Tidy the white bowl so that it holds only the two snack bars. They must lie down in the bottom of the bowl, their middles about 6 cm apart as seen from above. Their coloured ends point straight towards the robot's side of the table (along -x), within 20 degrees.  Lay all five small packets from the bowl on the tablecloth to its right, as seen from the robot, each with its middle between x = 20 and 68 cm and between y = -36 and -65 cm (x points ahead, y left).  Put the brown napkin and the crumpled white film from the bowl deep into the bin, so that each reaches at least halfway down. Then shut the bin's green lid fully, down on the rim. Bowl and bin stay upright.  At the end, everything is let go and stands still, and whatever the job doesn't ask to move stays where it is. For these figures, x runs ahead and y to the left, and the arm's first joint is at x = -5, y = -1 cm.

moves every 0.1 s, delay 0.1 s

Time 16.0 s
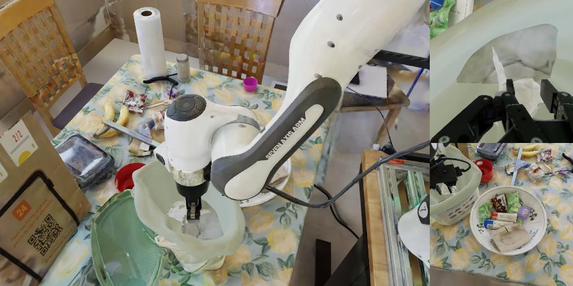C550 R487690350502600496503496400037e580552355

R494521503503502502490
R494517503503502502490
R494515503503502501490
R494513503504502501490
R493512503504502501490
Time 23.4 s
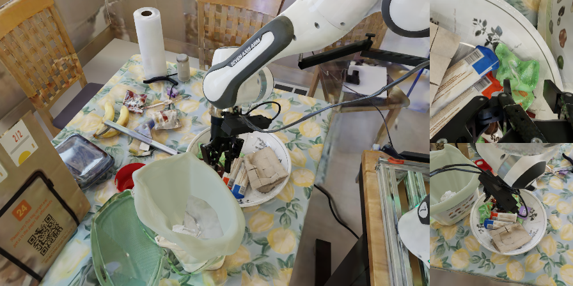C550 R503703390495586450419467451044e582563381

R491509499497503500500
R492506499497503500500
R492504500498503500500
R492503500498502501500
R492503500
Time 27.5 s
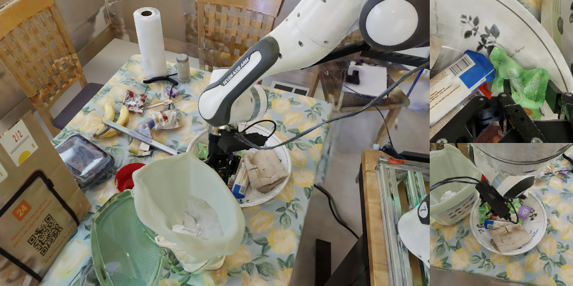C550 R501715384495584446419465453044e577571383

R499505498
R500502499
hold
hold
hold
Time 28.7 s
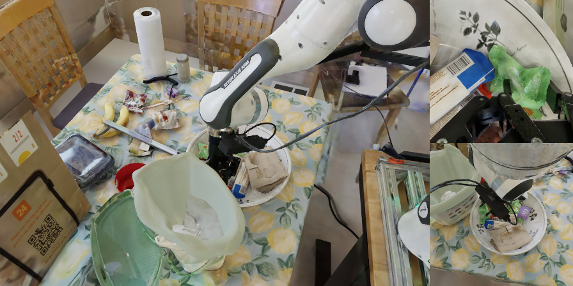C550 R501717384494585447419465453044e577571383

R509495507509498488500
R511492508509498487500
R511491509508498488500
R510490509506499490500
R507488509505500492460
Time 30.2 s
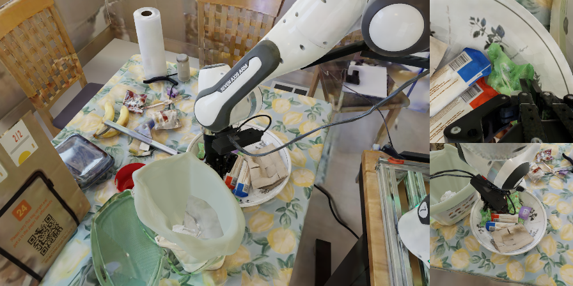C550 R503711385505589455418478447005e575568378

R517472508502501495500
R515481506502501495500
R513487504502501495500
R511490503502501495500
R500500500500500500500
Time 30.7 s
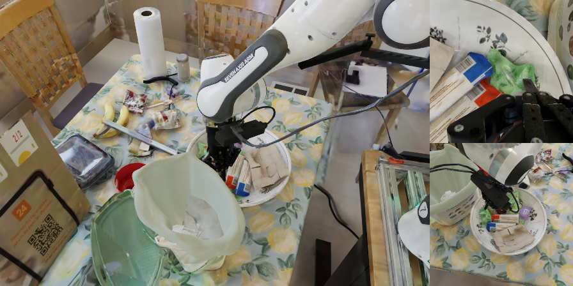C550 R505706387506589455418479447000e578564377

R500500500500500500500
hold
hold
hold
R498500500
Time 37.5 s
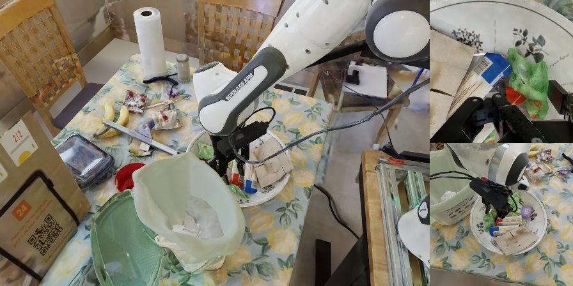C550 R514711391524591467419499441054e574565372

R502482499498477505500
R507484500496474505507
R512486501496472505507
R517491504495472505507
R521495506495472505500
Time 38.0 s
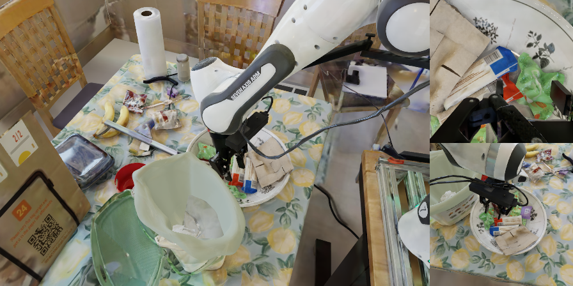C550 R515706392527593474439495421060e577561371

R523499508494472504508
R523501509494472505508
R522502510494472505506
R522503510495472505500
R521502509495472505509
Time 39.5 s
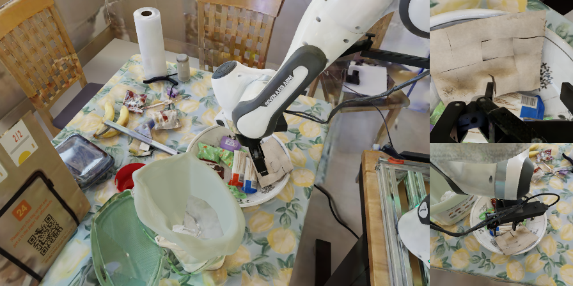C550 R536707399537592487510483402078e584556372

R501500503497493503500
R498500502498495503500
R496500501498497502500
R495500500498497502500
R495500500498498502500
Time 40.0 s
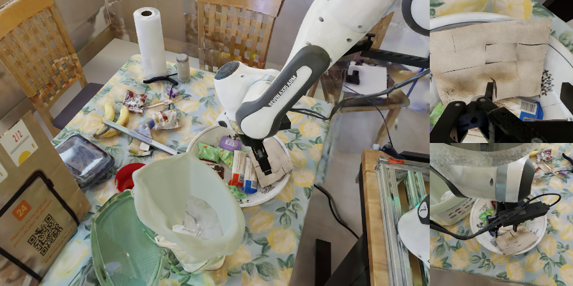C550 R537707400537592489515482403078e584555373

R496500501498498502500
R496500501
R497500502
R497501501
R498501500
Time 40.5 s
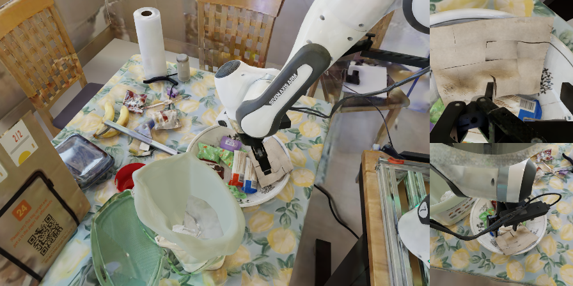C550 R537707400536593488517481403078e585555373

R498501500
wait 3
R502509500
R505517499
R508524498
R511528497
R510525498
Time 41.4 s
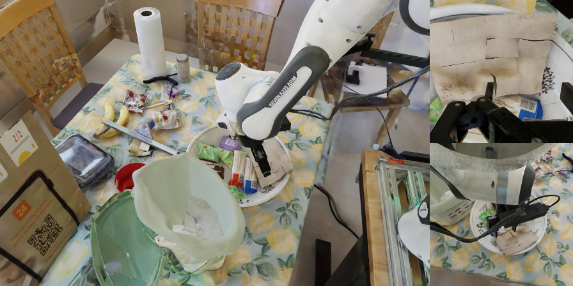C550 R537709399535593488518480404078e584556374

R510522499
R508518500
R508516501
R508515501
R507512501
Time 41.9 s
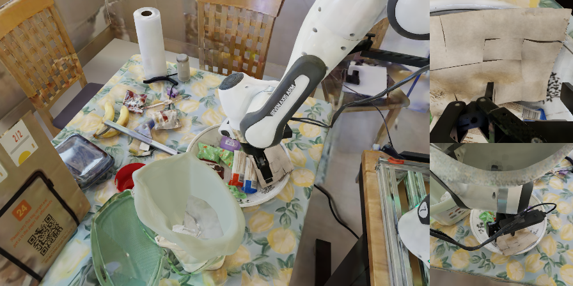C550 R539716398535593487519479404078e582559376

R507512501
R507512501
R508514500
R507513500
R506512500
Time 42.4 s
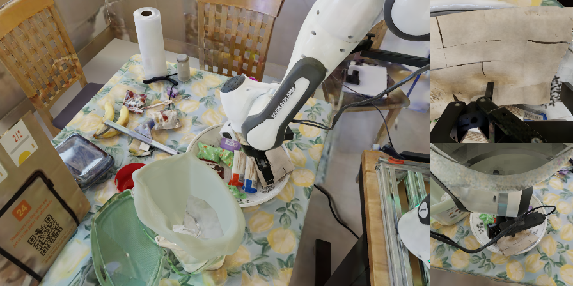C550 R540717398535593487519479404078e582560377

R505511500
R505510501
R505510501
R505509500
R504508500
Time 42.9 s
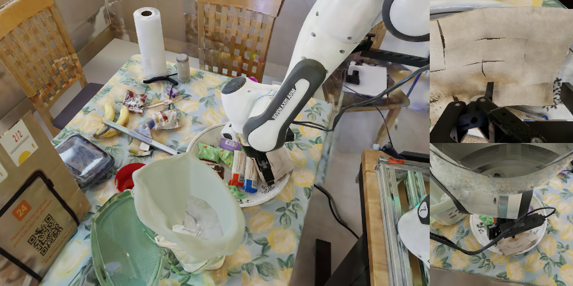C550 R540719398535593487518480404078e582561377

R503506500
R502504499
R502504499
R502503499
R502503499
R502503499
R502503499
R502503499
R502503499
R502503499
R502503499
R502502499500500499460
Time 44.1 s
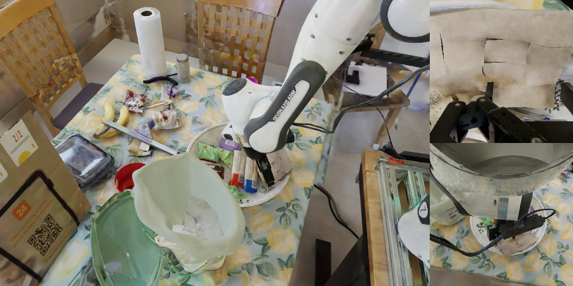C550 R541719399535593488517481403078e581561377

R502500499500500499460
R503498499500500499460
R506498496499500498460
R509499496499500498460
R511501494499500497460
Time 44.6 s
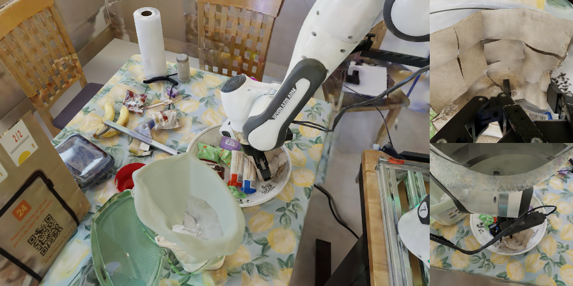C550 R538717400533594490518483403040e582560377

R513504493498500497466
R514506494498500497477
R513502495498501497486
R512497495498501497488
R506480492498501497488
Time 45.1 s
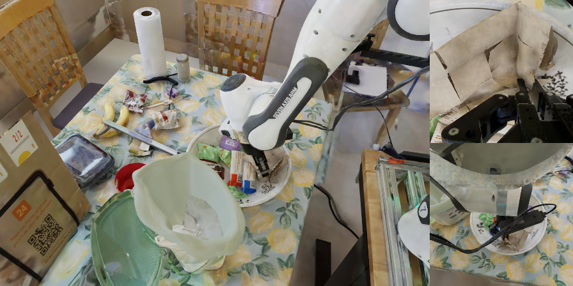C550 R538716400533594490519483403013e582559375

R500464489498501497488
R493448486498501497490
R487436485498501498490
R481427484
R480424484
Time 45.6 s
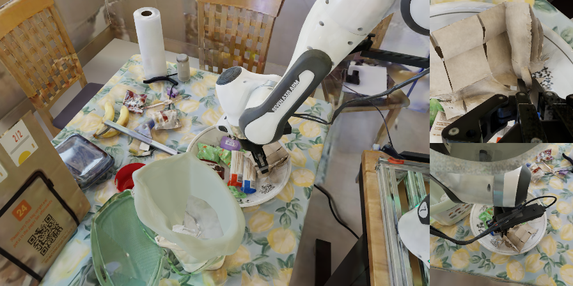C550 R536707398535593490518482403012e585555373

R486441486
R493459488
R499476490
R502485491497501498490
R502487491497501498490
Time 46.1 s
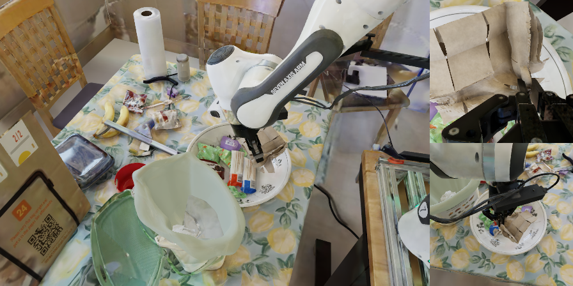C550 R531693397535593491518483403012e590549367

R501487491497501498490
R499487493
R498489496
R499492498
R500496500
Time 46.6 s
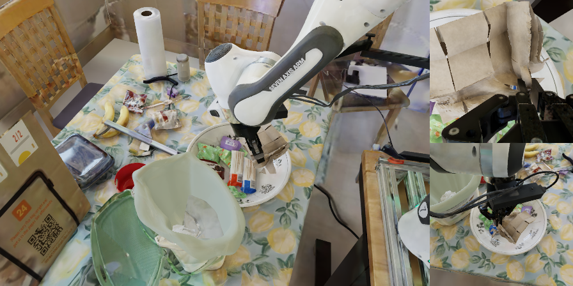C550 R531691394536592488516481403012e590549367

hold
hold
R501502500
R501502500
R501502500
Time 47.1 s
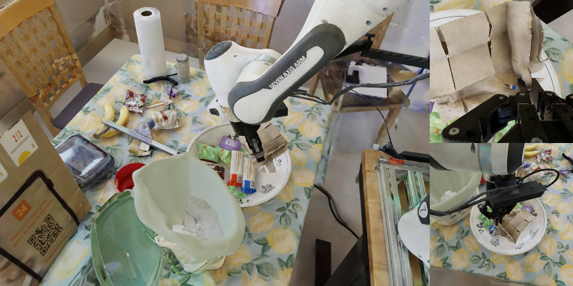C550 R531690394536592488517481403012e591548366

R501502500
R501502500
R501502500
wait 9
R494487496500498503490
R488473491499497506490
R480452483499495510490
R475434477499493512490
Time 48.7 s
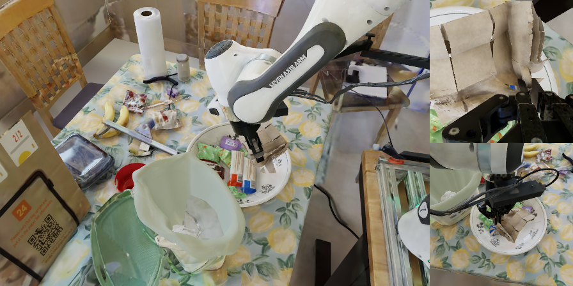C550 R530688393534593487519479404011e592547365

R473426471499492514490
R474425465499491514490
R472434459499490513490
R469444455500490513490
R469461456500491511490
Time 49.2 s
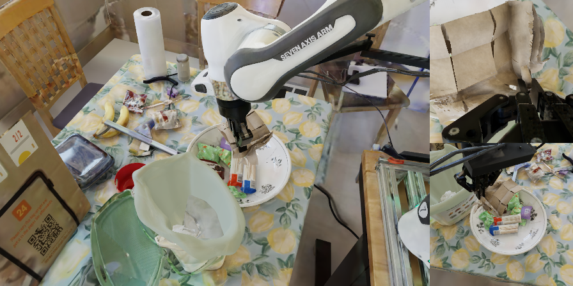C550 R514664382517598488532483407011e601539355

R470474458500492509490
R469483462500493509490
R474489473500495507490
R472491474500495507490
R469492472500495508490
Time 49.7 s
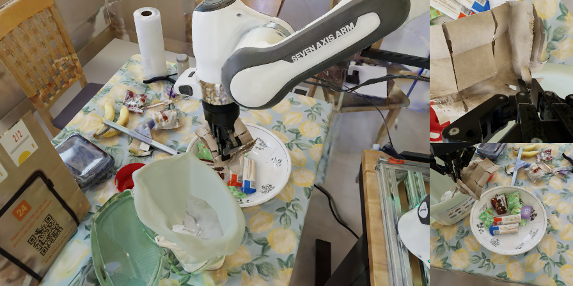C550 R503655369507599489541487410011e604537349

R463492467500495508490
R469494471500496507490
R467497470500496506490
R464500469500496507490
R460502465500496508490
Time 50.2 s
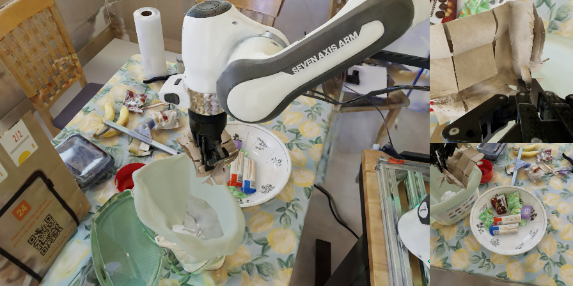C550 R493653359499599489548491413011e603538348

R467502471500497506490
R472515476501499504490
R475527482501499504490
R476538484501499504490
R481532487
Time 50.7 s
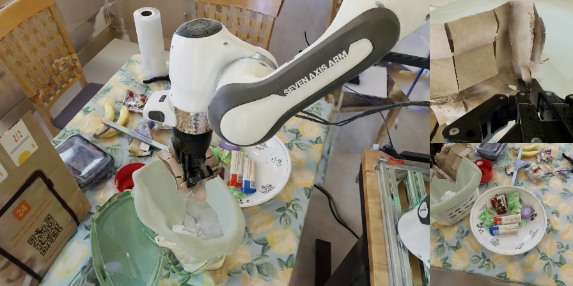C550 R484657351492599489553494415011e597540349

R487536491
R490538494
R492542496
R494535497
R495538498
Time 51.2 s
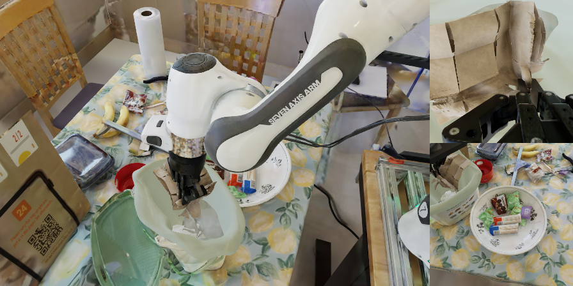C550 R481672349491599487554494416011e589545354

R496541498503501500490
R496543498503501501490
R496536497
R496533497
R496528498
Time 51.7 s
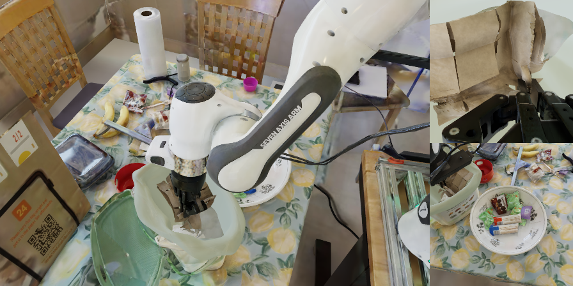C550 R481686349491599488554494416011e581551357

R495524498
R495520498
R494517498
R494514498
R493512498
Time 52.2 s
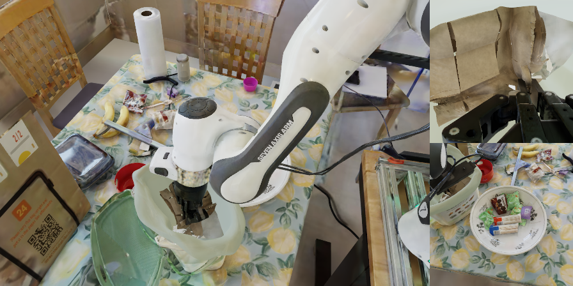C550 R481695349491599488554494416011e577555359

R493511498
R493511498
R493511498
R493509498
R493506499
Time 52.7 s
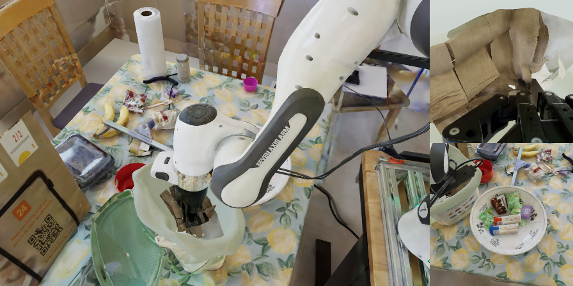C550 R481699348491599488554495416011e575557359

R493503499
R493501499
R494501499
R494501498
R495501498
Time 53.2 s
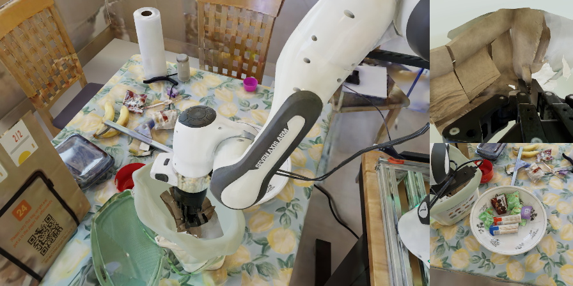C550 R481700349490599488553495416011e574558359

R496501498
R498500500
hold
hold
hold
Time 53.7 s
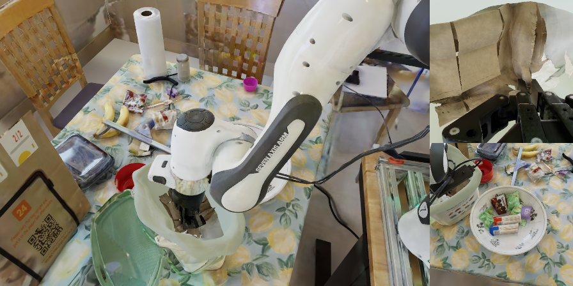C550 R479700348490599490553497415011e574558358

hold
hold
R500500499500500500540
R500500499500500500540
R500500499500500500540
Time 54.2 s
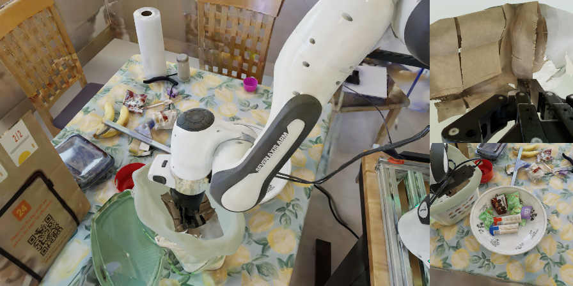C550 R479700348490599490553497415017e574558358

R500500499500500500540
R500500499500500500531
R500500499500500500521
R500500499500500500512
hold
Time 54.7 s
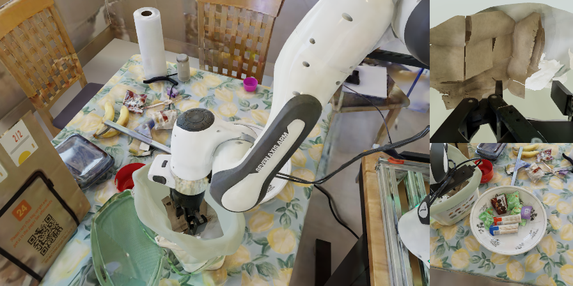C550 R479700348490599490553497415061e574558358

hold
hold
hold
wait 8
R501484501
R501468501
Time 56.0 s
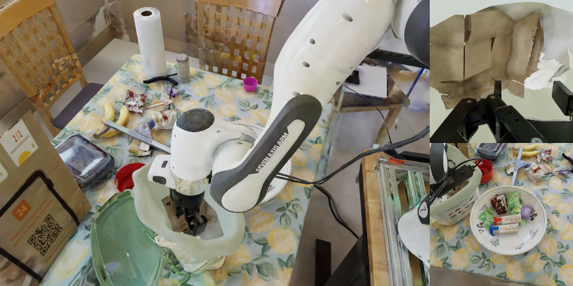C550 R479700348490599490553497415063e574558358

R501444500
R504425500
R510413505
R515410510500498497500
R522431523502495497510
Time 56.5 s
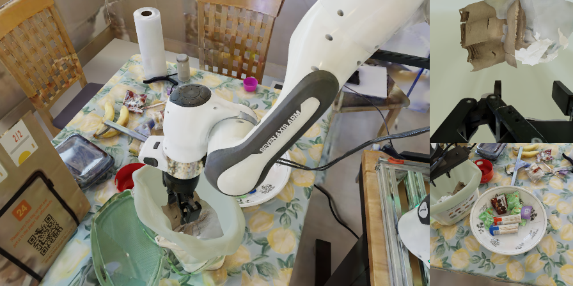C550 R476681349488599491552499415063e582551356

R526453533503492497510
R528473539503490496507
R526488529501492496500
R525495529501491496500
R526498532502490496500
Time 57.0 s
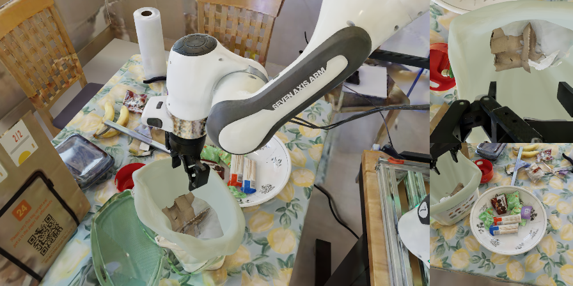C550 R481665361490599496557502418073e592543354

R527498538503489496500
R525497533503491497500
R526498536504490497509
R527499538504489497509
R528501542505488496506
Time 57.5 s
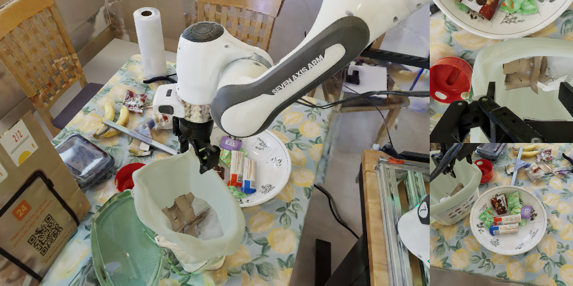C550 R486666374492600499564504424079e594543356

R525500535504490496500
R525504535504490496500
R525508535504489496500
R525512539505488496500
R521511531504490497500
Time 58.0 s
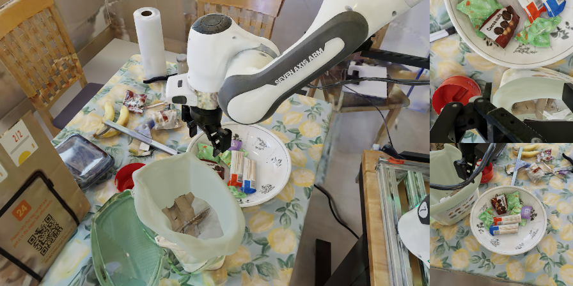C550 R493668388496600504572506431082e595543359

R518516531503489497500
R516521531503489497500
R517526535504488497500
R514523529503490498500
R513527527502490498500
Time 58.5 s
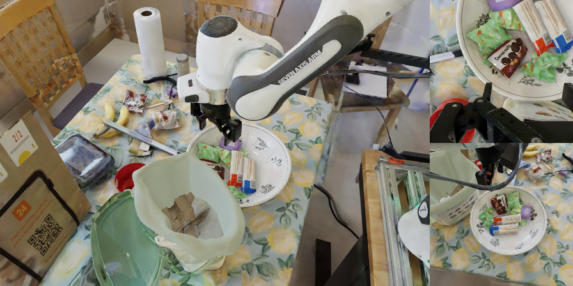C550 R499674401499599510579507439082e594544362

R512530527503489497500
R513534529503488497500
R510528524502490498500
R510530525502491497500
R509531527502490497500
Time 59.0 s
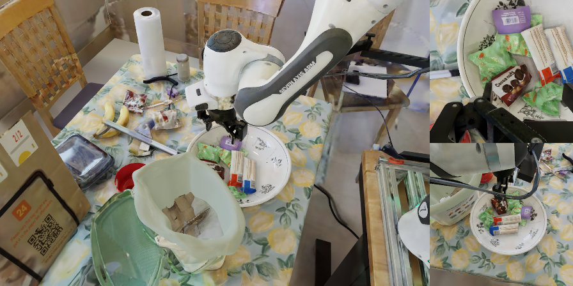C550 R504685410501599515585507448082e591549368

R509534530503489497500
R506529525502491498500
R506530525502491497500
R505529525502491497500
R504527525502491497500
